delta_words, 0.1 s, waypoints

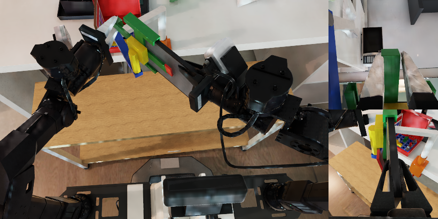R 42 397 255, -70 24 67, 69 -1 73, 9. L -118 433 397, 49 -3 87, 0 -100 -3, 22. Camera 705, 0 93 38, 100 0 0

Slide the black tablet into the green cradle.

R left 24 up 4 away 20 cw 1 close 9 L left 1 ccw 1 close 22
